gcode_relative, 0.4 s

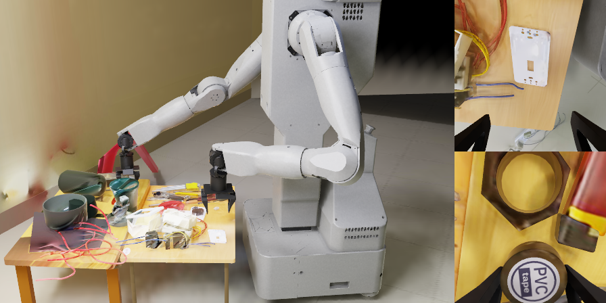R 693 -221 19, -3 17 -99, 99 13 0, 54. L 333 205 105, 1 -7 -100, -100 0 -1, 74. Base. Camera 458 1785 908, -9 -93 -34, -99 10 0

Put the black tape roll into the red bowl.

T1 G91 G1 X1.6 Y13.7 Z41.8 A0.3 B-0.2 C0.8 S13.8
T2 G91 G1 X0.0 Y0.0 Z0.0 A0.0 B0.0 C0.0 S75.7
